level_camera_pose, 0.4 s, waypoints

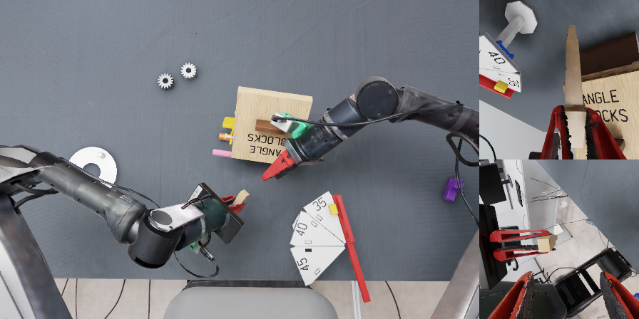R 62 715 51, -70 49 -52, 51 85 12, 47. L -16 734 -2, 48 85 22, -70 22 68, 15. Camera 995, -1 99 11, 100 1 0
R515679263430549448551585512047 L496683250548585522430522568015

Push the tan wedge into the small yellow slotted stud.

R507676261437553443548584525048 L496683250547585522430521568000
